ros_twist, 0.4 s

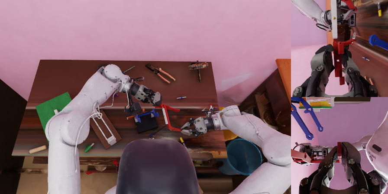R 360 -177 183, -17 95 -25, -98 -17 0, 6. L 464 -60 280, -36 -87 -34, -5 38 -92, 16. Camera 78 14 1111, 45 -2 -90, -1 -100 1

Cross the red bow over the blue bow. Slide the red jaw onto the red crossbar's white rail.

right_twist: {linear: {x: 0.000, y: -0.001, z: 0.000}, angular: {x: 0.00, y: 0.00, z: 0.00}}
right_gripper: {position: 0.000}
left_twist: {linear: {x: -0.013, y: -0.011, z: 0.000}, angular: {x: 0.00, y: 0.00, z: -0.01}}
left_gripper: {position: 0.000}
